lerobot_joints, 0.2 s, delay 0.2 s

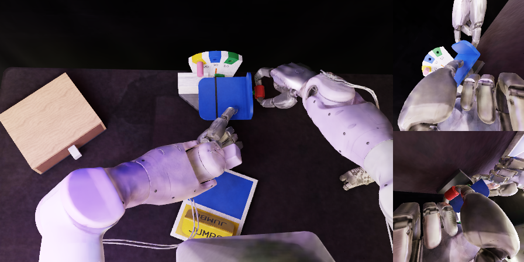R joints 86 -21 -36 39 -59 -5 18, 618 -114 57, 1 47 -88, -100 2 -1, 30, tips -57 -75 197, -51 -111 197, -28 -77 100, -9 -79 93, 10 -87 83. L joints 85 -8 -39 67 87 -12 20, 560 -42 61, 71 -70 -3, -3 0 -100, 22, tips -48 80 195, -46 109 195, -23 75 103, -3 77 97, 16 85 87. Camera 172 64 1050, 33 -1 -95, -2 -100 0
{"right_j1.pos": 86.2, "right_j2.pos": -21.2, "right_j3.pos": -36.3, "right_j4.pos": 39.0, "right_j5.pos": -59.0, "right_j6.pos": -5.3, "right_j7.pos": 17.7, "right_grip.pos": 31, "right_thumb_x.pos": -56.5, "right_thumb_y.pos": -75.5, "right_thumb_z.pos": 197.1, "right_index_x.pos": -51.2, "right_index_y.pos": -111.4, "right_index_z.pos": 196.6, "right_middle_x.pos": -27.6, "right_middle_y.pos": -76.6, "right_middle_z.pos": 99.7, "right_ring_x.pos": -8.8, "right_ring_y.pos": -79.0, "right_ring_z.pos": 93.1, "right_little_x.pos": 9.5, "right_little_y.pos": -86.9, "right_little_z.pos": 82.8, "left_j1.pos": 85.4, "left_j2.pos": -7.6, "left_j3.pos": -39.1, "left_j4.pos": 66.8, "left_j5.pos": 86.8, "left_j6.pos": -12.4, "left_j7.pos": 19.9, "left_grip.pos": 23, "left_thumb_x.pos": -47.7, "left_thumb_y.pos": 80.3, "left_thumb_z.pos": 195.1, "left_index_x.pos": -46.3, "left_index_y.pos": 109.0, "left_index_z.pos": 194.7, "left_middle_x.pos": -22.6, "left_middle_y.pos": 75.2, "left_middle_z.pos": 102.6, "left_ring_x.pos": -2.9, "left_ring_y.pos": 77.1, "left_ring_z.pos": 96.9, "left_little_x.pos": 15.6, "left_little_y.pos": 84.7, "left_little_z.pos": 87.3}

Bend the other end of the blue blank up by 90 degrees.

{"right_j1.pos": 86.2, "right_j2.pos": -21.2, "right_j3.pos": -36.3, "right_j4.pos": 39.0, "right_j5.pos": -59.0, "right_j6.pos": -5.3, "right_j7.pos": 17.7, "right_grip.pos": 9, "right_thumb_x.pos": -56.4, "right_thumb_y.pos": -75.3, "right_thumb_z.pos": 197.1, "right_index_x.pos": -50.8, "right_index_y.pos": -110.7, "right_index_z.pos": 196.4, "right_middle_x.pos": -27.6, "right_middle_y.pos": -76.5, "right_middle_z.pos": 99.7, "right_ring_x.pos": -8.8, "right_ring_y.pos": -79.0, "right_ring_z.pos": 93.1, "right_little_x.pos": 9.5, "right_little_y.pos": -86.9, "right_little_z.pos": 82.8, "left_j1.pos": 86.8, "left_j2.pos": -12.5, "left_j3.pos": -40.8, "left_j4.pos": 70.4, "left_j5.pos": 85.0, "left_j6.pos": -10.0, "left_j7.pos": 19.0, "left_grip.pos": 25, "left_thumb_x.pos": -47.4, "left_thumb_y.pos": 80.9, "left_thumb_z.pos": 194.8, "left_index_x.pos": -46.1, "left_index_y.pos": 108.6, "left_index_z.pos": 194.5, "left_middle_x.pos": -22.6, "left_middle_y.pos": 75.2, "left_middle_z.pos": 102.6, "left_ring_x.pos": -2.9, "left_ring_y.pos": 77.1, "left_ring_z.pos": 96.9, "left_little_x.pos": 15.6, "left_little_y.pos": 84.7, "left_little_z.pos": 87.3}
